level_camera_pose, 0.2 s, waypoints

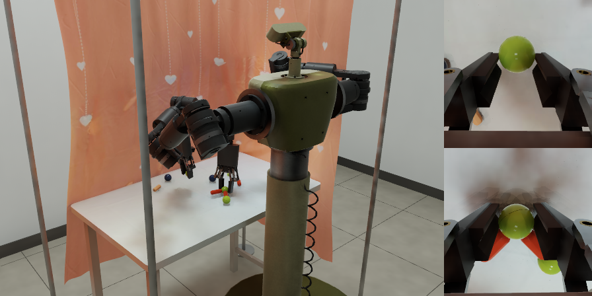R 17 836 1768, -6 98 -17, 86 -4 -50, 33. L -154 778 1806, 10 98 17, 62 7 -78, 33. Camera 863, 0 34 94, 100 0 0
R504709692494598483586496450033 L462694701510598517562507422033

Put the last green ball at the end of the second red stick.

R505710691495598482587496450025 L466696689514599508529504404022
